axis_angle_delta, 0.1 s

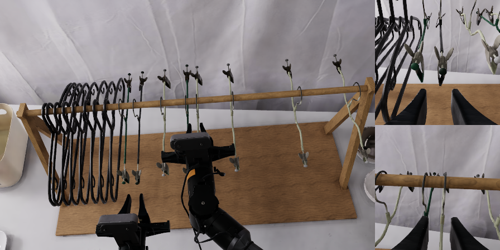R 485 82 338, 97 16 -16, 16 -99 1, 21. L 330 217 260, 98 13 -14, 13 -99 -1, 23. Camera 10 -1 1075, 55 12 -83, 10 -99 -8

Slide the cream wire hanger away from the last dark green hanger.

right gripper: 2.2
left position: -0.1 -0.1 0.1; rotation: 0.15 0.43 -0.89 0.4; gripper: 2.3
